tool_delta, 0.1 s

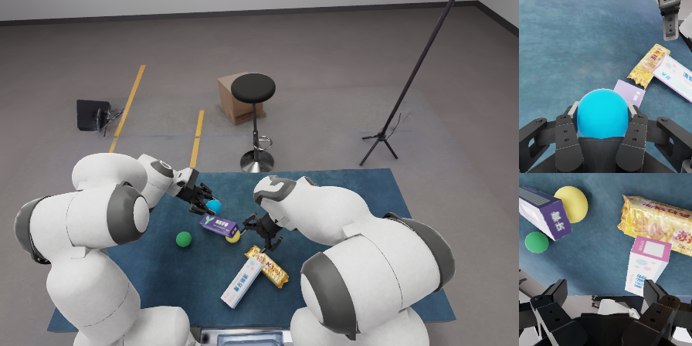R -52 913 397, -61 75 -25, 72 39 -57, 85. L -210 912 549, 73 66 -17, -10 -14 -99, 48. Camera 1069, -2 79 62, 100 3 0

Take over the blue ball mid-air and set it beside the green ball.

R486519520483509509500 L466491491496479519460
